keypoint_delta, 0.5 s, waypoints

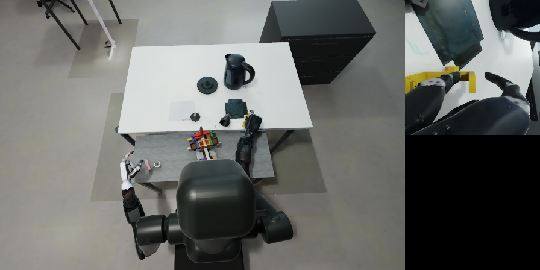R 272 1020 583, 2 58 81, 33 -77 55, 32, tips -1 97 168, -3 151 182, -10 98 117, -31 99 119, -48 100 120. L -359 932 282, 69 -2 73, -67 -42 62, 52, tips -7 103 160, -6 177 167, 8 110 110, 33 113 109, 41 114 111. Camera 1092, -1 92 40, 100 2 0

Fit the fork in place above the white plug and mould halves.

R501500501511473520490522485t501508496i502484496 L500500500503502497497498503t500500500i500500500
